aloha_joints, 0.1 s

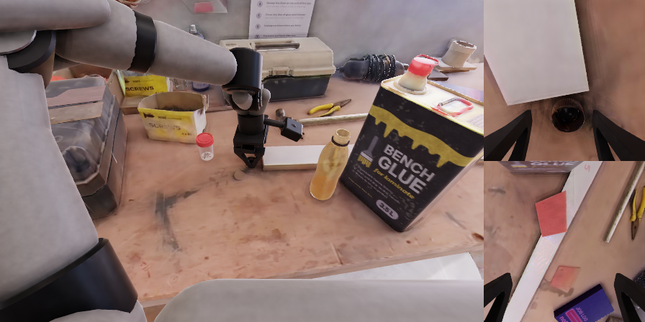R joints 3 155 4 -83 76 -63 -87, 472 -389 321, 9 20 -98, 86 49 18, 89. L joints 45 169 82 -111 72 38 -50, 487 31 25, 0 -8 -100, -98 18 -1, 53. Torso joints 536. Base. Camera 64 59 439, 70 0 -71, 0 -100 0
[0.777, 2.947, 1.426, -1.938, 1.248, 0.667, -0.874, 0.59, 0.060, 2.702, 0.070, -1.455, 1.335, -1.094, -1.526, 0.99, 0.536, 0.000, 0.000, 0.000]

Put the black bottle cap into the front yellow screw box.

[0.809, 2.947, 1.435, -1.931, 1.233, 0.673, -0.874, 0.15, 0.060, 2.702, 0.070, -1.455, 1.335, -1.094, -1.526, 0.99, 0.536, 0.000, 0.000, 0.000]
